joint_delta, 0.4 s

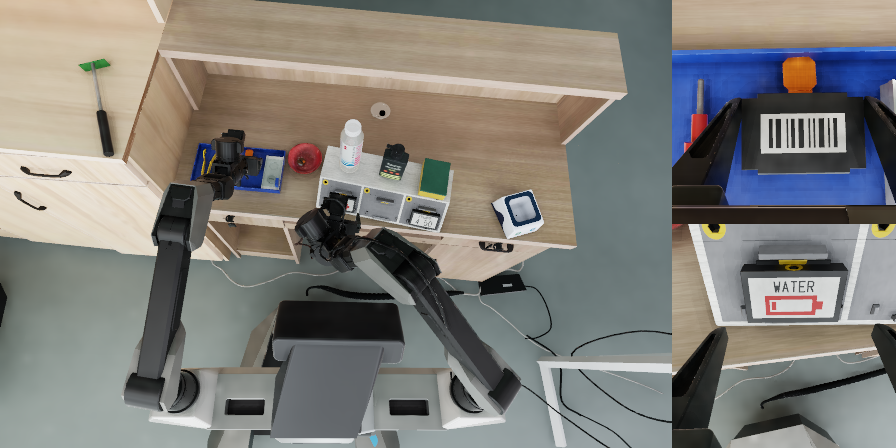R joints 49 145 -81 -16 -49 39, 415 -32 74, 78 -17 -60, -20 -98 1, 89. L joints -9 158 -107 -13 3 0, 602 237 27, 71 -8 -70, -10 -99 0, 76. Camera 54 -10 1018, 33 -1 -94, 0 -100 1

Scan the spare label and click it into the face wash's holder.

R500497506485500500501 L501499507497496497459
